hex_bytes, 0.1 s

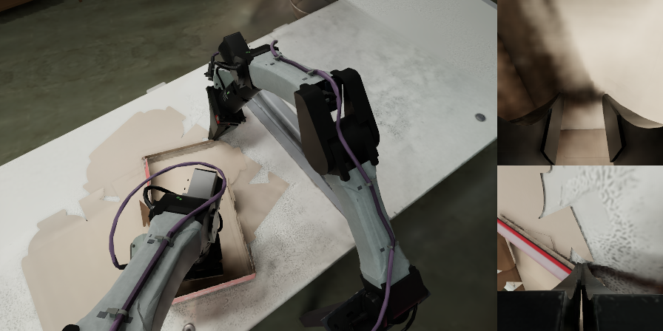R -91 670 432, -62 78 -7, 73 60 32, 0. L -80 665 132, -17 98 -4, -19 1 98, 43. Camera 685, 0 89 46, 100 0 0

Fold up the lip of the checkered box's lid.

7FC7E67DA7FD81A7F9FFF8008008007FD80081080B
